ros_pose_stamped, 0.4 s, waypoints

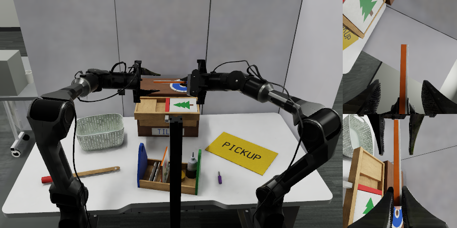R 288 -51 397, 65 69 -31, 46 -3 89, 8. L 331 46 375, 35 -91 -24, 47 -5 88, 47. Camera -657 28 870, 84 -3 -54, -4 -100 0
right_pose: {position: {x: 0.2878, y: -0.0510, z: 0.3974}, orientation: {x: 0.428, y: 0.687, z: 0.576, w: 0.113}}
right_gripper: {position: 0.0080}
left_pose: {position: {x: 0.3314, y: 0.0457, z: 0.3754}, orientation: {x: 0.724, y: 0.307, z: -0.019, w: 0.617}}
left_gripper: {position: 0.0475}

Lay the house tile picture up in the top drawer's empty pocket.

right_pose: {position: {x: 0.2871, y: -0.0506, z: 0.3967}, orientation: {x: 0.429, y: 0.687, z: 0.576, w: 0.112}}
right_gripper: {position: 0.0000}
left_pose: {position: {x: 0.3372, y: 0.0394, z: 0.3754}, orientation: {x: 0.721, y: 0.313, z: -0.008, w: 0.618}}
left_gripper: {position: 0.0478}
